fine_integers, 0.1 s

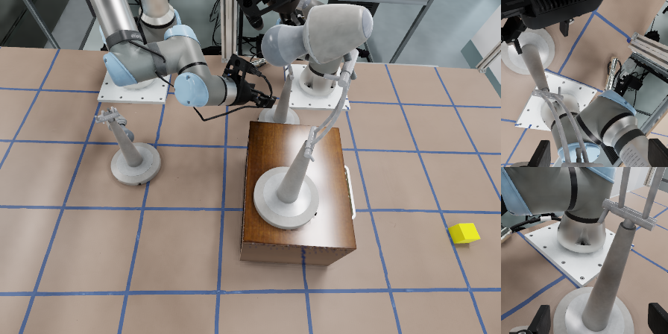R 234 121 190, -53 66 -53, 71 69 14, 88. L 223 140 422, -55 16 -82, -75 -53 40, 87. Camera 869 26 825, -50 6 -87, 1 100 7
23449,12093,18961,-7797,-20566,-6131,8801,22270,13971,42242,24797,-14459,-8721,8744

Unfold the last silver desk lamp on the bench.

23852,10182,19356,-7569,-20704,-6188,8778,22584,12172,41849,23697,-14216,-8365,8820
